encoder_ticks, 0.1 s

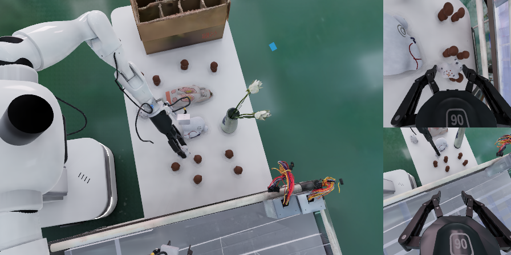R joints 127 -8 -77 72 -66 -95 12, 342 -351 339, 27 45 -85, 94 -32 13, 63. L joints -71 49 100 -78 126 -1 -148, 403 -1 60, 39 -65 -66, -10 -74 67, 77. Camera 404 -215 1333, 4 24 -97, 99 -15 0
3492,1956,1170,2871,1295,964,2186,63,1236,2603,3190,1159,3483,2031,365,77

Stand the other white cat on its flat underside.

3492,1956,1170,2871,1295,964,2186,64,1410,2590,3056,1203,3555,1911,480,37
